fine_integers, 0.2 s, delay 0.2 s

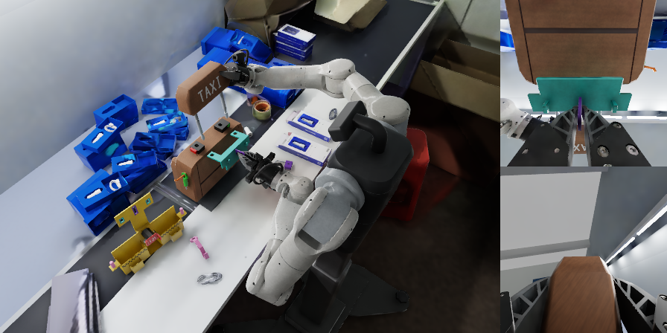R 546 -70 478, 12 81 58, 98 -2 -18, 61. L 398 -3 244, 100 -4 8, 4 100 0, 4. Camera -124 705 1227, 36 -53 -77, -83 -56 0
54615,-6979,47795,-8645,-5917,-13781,6056,39751,-270,24394,336,14908,-342,398

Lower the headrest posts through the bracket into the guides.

54105,-6555,47412,-7463,-6971,-15008,1984,39759,-292,24381,327,14920,-336,0
